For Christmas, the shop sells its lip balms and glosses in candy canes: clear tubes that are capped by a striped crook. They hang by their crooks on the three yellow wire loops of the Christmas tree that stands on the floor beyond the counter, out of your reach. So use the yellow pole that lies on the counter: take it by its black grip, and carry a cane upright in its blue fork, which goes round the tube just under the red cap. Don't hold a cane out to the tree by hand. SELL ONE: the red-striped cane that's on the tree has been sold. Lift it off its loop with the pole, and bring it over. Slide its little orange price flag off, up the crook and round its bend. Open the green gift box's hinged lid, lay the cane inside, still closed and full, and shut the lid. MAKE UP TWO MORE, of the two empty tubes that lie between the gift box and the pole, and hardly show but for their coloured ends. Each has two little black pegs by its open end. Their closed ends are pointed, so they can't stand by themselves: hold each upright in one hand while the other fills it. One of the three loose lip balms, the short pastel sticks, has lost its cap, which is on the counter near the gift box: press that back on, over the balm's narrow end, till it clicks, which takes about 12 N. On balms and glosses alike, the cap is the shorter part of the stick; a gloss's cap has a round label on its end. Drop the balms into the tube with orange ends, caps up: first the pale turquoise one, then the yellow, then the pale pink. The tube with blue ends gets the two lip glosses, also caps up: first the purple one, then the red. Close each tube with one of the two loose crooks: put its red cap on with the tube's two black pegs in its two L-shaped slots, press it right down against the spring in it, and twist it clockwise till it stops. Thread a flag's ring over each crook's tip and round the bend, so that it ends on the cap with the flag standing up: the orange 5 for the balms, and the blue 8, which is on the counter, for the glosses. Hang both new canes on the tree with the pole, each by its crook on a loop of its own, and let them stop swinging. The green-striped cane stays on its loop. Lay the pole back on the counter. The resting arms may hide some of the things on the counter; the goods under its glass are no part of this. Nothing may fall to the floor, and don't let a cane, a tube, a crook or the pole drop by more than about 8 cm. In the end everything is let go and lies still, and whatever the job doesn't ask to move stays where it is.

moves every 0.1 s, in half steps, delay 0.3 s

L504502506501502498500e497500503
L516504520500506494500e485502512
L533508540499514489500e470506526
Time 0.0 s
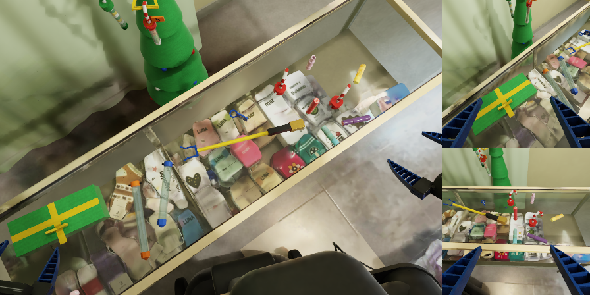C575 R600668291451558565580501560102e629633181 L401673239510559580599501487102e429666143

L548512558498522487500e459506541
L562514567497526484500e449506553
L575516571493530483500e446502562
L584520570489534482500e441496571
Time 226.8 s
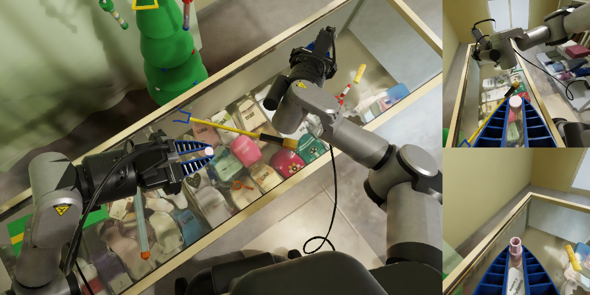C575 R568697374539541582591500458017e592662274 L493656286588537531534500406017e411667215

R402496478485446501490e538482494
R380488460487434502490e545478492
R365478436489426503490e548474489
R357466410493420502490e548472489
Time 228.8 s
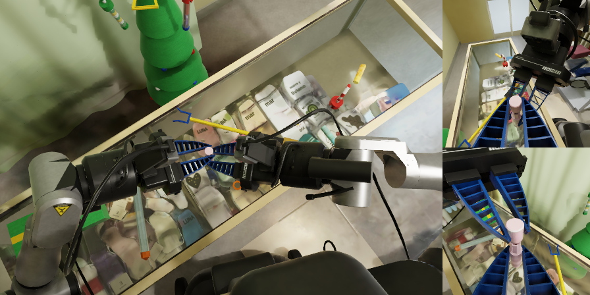C575 R491669286410540517518500598017e620641265 L493656286588537531534500406017e411667215

R503492499
R502488501501500498490
R502486501
R501484503
R499484502
R499484502
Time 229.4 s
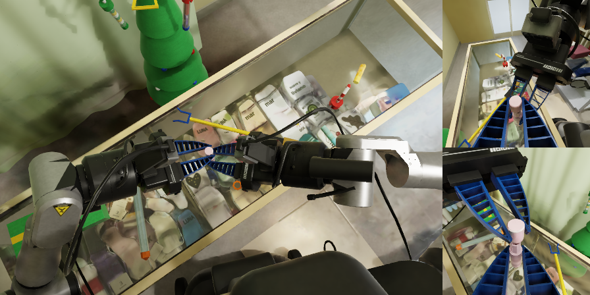C575 R491668286411542517518500598017e621639265 L493656286588537531534500406017e411667215

R500484500
R499486502
R499488502
R499486502
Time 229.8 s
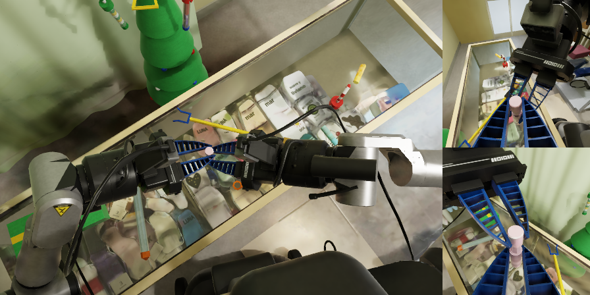C575 R491665286411541517518500598017e621638266 L494656286588537531533500406017e411667215

R499486502
R501486503
R501486503
R499486502
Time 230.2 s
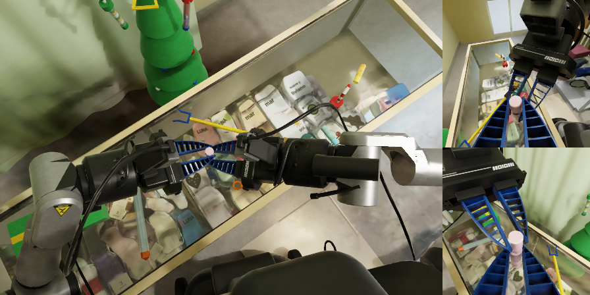C575 R491663286411542517518500598017e621636266 L494656286588537531533500406017e411667215

R499486502
R499484502 L497504501
R499482502 L497504501
R499482504 L497506501
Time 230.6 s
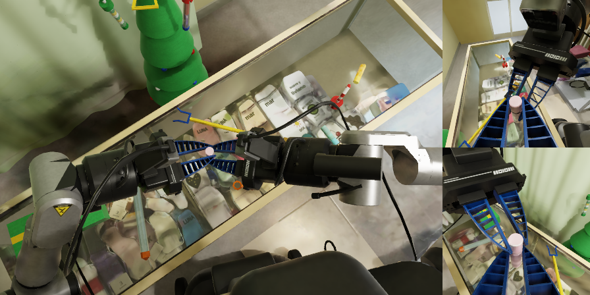C575 R491662286411542516518500598017e621635266 L494656286588536531533500406017e411667215

R497480503 L496508501
R497478503 L495508503
R497476503 L495510503
R497474503 L495512503
